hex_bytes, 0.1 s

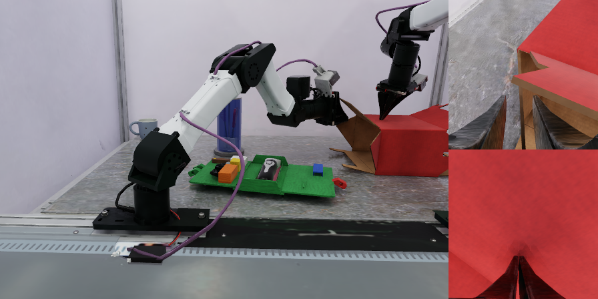R 457 160 956, 0 97 24, 60 19 -78, 0. L 369 178 1040, 90 -4 43, 43 3 -90, 18. Camera 300, 0 26 96, 100 0 0

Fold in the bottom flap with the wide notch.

800800800800800800FFF7FC7E28037EB805800CB2
